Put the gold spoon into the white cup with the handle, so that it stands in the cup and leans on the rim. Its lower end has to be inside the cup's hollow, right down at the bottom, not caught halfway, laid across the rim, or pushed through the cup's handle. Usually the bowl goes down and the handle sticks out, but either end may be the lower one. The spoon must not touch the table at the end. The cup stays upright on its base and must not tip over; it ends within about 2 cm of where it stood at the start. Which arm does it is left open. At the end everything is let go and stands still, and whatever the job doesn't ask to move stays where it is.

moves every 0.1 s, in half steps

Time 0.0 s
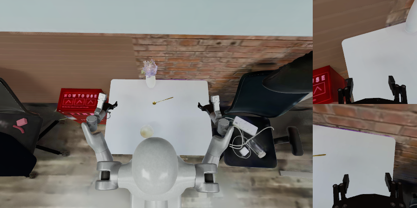C571 R590792356481559579597500524071e578785235 L426794359522561576596500472070e435785241

L530500505497510503500
L560500507496518505500
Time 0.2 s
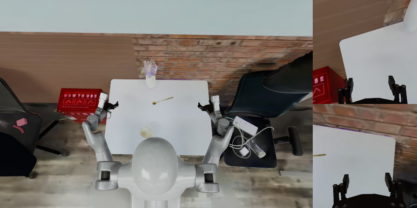C571 R590792356481559579597500524071e578785235 L430794360525562575595501468070e434785242

L573500510496522505500
L573500510495522503492
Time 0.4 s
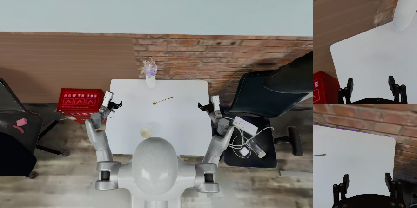C571 R590792356481559579597500524071e578785235 L436794361528563573593502462070e433785243

L573500510493522505492
L573498510495522506494
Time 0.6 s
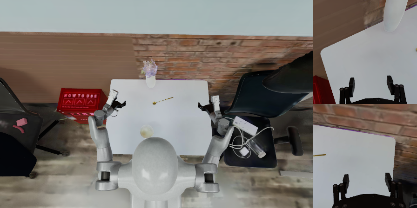C571 R590792356481559579597500524071e578785235 L445795362534565568589502454064e430784247

L575500512495522506494
L575502512495522506495
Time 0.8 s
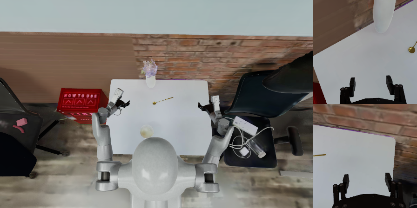C571 R590792356481559579597500524071e578785235 L452795363537567564585503447061e429783250

L573502510496522505500
L573502510496520505495
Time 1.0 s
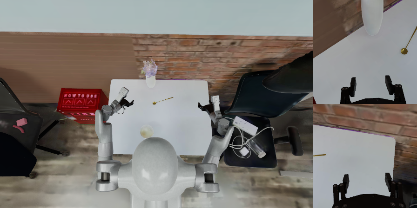C571 R590792356481559579597500524071e578785235 L460795364541569560581504441058e428783254

L573504510495520506500
L574504509495522506500e483484547
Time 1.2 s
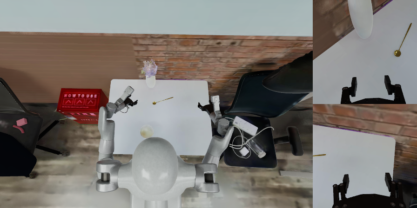C571 R590792356481559579597500524071e578785235 L467795365544571555576504435055e428781258

L573506510495522506495e484480549
L570508511495522506495
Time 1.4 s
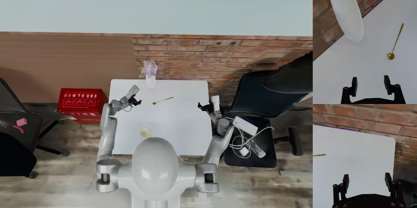C571 R590792356481559579597500524071e578785235 L474796366546573550571504429053e426780263

L572506512496522505500
L573508510495524506495
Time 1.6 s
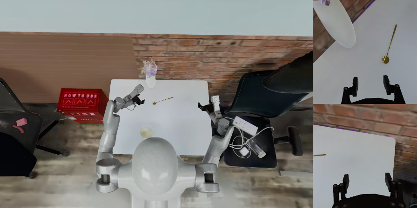C571 R590792356481559579597500524071e578785235 L481797366549575545565504424050e427778268

L576510510495526506500
L569510509495524506500
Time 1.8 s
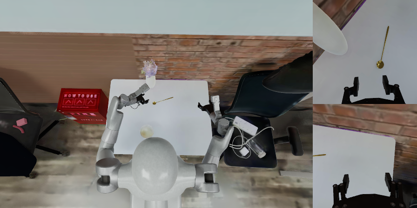C571 R590792356481559579597500524071e578785235 L489799367551576539558503418047e428776273

L562514508495524506500e500468555
L554516507496522505500e495466551
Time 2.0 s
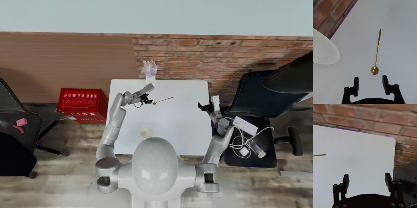C571 R590792356481559579597500524071e578785235 L495800368553578533550502414047e429773278

L536516510498518506500
L529512506496514505500
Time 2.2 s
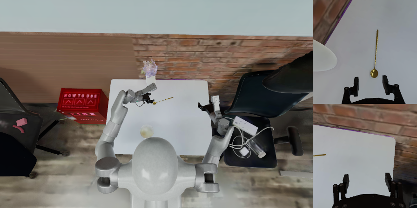C571 R590792356481559579597500524071e578785235 L498801369553579530546503411047e428771281

L526510504495514503500
L523510501497514503500
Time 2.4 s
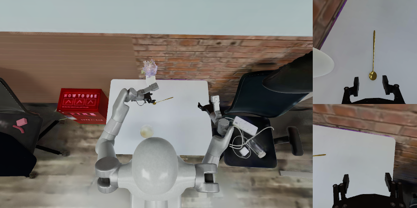C571 R590792356481559579597500524071e578785235 L501803369554580526541501409047e430769285

L519510503499512502500
L517510502499510502500e492478522
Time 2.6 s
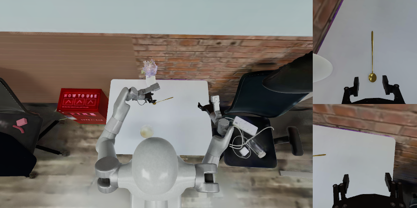C571 R590792356481559579597500524071e578785235 L503804369555580523537501407047e430767287

L513508501497508503500e486476522
L505508504499506504500
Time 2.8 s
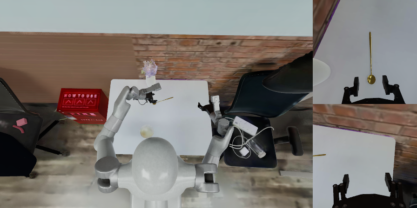C571 R590792356481559579597500524071e578785235 L504805369554581521535501406047e429765289

L509508502499506502500
L513508501499508502500
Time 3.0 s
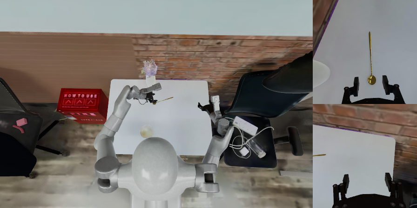C571 R590792356481559579597500524071e578785235 L504805369554582519533500406047e429764290

L511504499e494482516
L506502500e491486511
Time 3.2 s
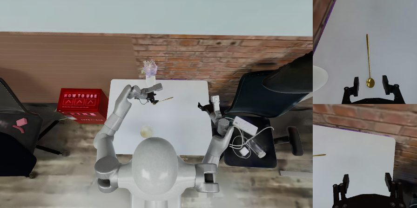C571 R590792356481559579597500524071e578785235 L506805369555581518531500405047e430763291

L493504502
hold
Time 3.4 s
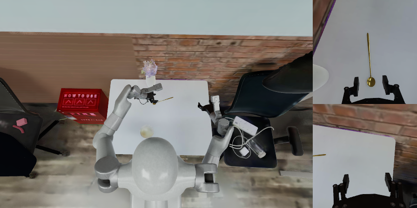C571 R590792356481559579597500524071e578785235 L506806369555582518531500405047e429763291

hold
hold
L525512508500500500477
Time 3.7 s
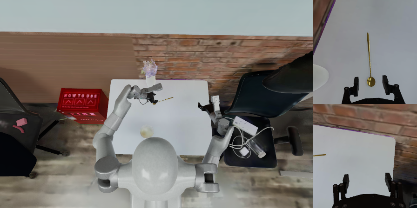C571 R590792356481559579597500524071e578785235 L506806370554582519532500405044e430763291

L552524516500500500477
L559520511498502499484
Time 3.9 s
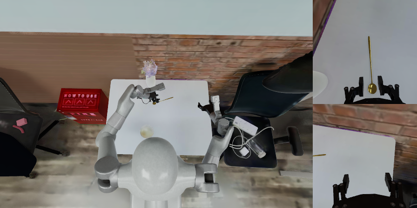C571 R590792356481559579597500524071e578785235 L511809371554582518532500405027e434763293

L555524513
L557534517
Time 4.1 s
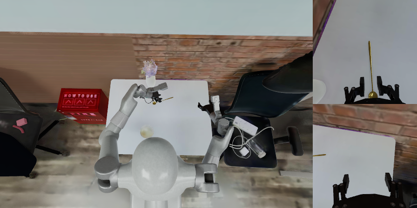C571 R590792356481559579597500524071e578785235 L516812373554582518532500405025e439763294

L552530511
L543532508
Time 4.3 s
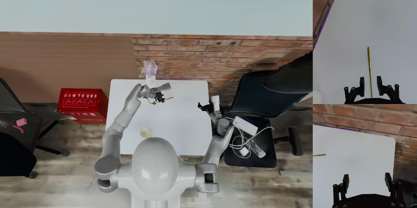C571 R590792356481559579597500524071e578785235 L520814374555582518531500405025e443762295

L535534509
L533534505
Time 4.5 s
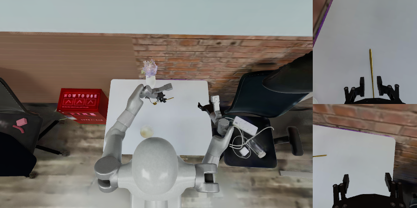C571 R590792356481559579597500524071e578785235 L524819375555582518531500405025e447762296

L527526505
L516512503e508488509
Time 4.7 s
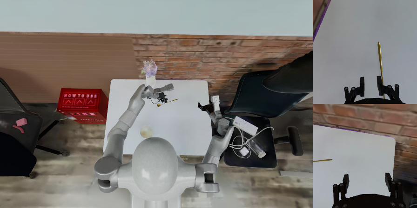C571 R590792356481559579597500524071e578785235 L525821376555582518531500405025e449762296

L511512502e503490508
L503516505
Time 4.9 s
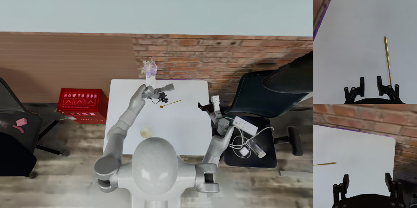C571 R590792356481559579597500524071e578785235 L526822376555582518531500405025e450761297

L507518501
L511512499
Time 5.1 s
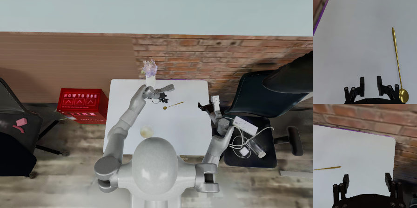C571 R590792356481559579597500524071e578785235 L527824376554582518531500405025e451761297

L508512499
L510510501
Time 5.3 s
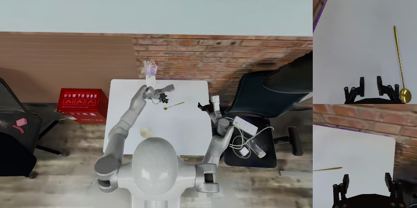C571 R590792356481559579597500524071e578785235 L527825376555582518531500405025e452760297

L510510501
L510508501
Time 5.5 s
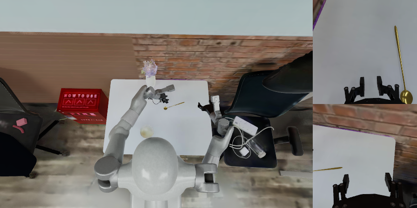C571 R590792356481559579597500524071e578785235 L528827377555582518531500405025e453760298

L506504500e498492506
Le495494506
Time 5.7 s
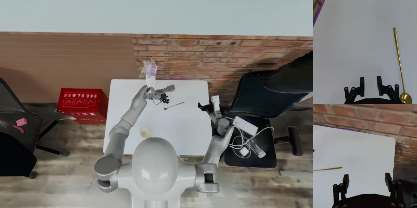C571 R590792356481559579597500524071e578785235 L529827376555582518531499405025e453760298

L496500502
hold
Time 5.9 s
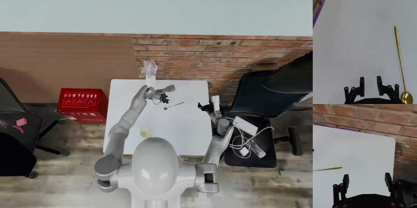C571 R590792356481559579597500524071e578785235 L529827376555582518531500405025e452759298

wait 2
L527494487
L553490472
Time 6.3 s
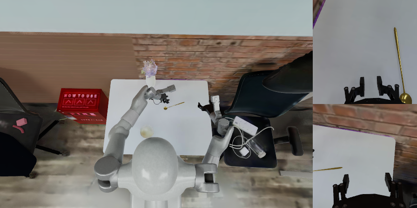C571 R590792356481559579597500524071e578785235 L531826375554582518532500405025e453760298

L552490471
L546494474
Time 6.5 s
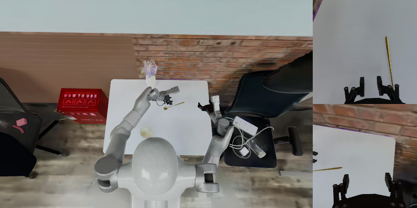C571 R590792356481559579597500524071e578785235 L536825373555582518531500405025e455761297

L542498476
L550498472
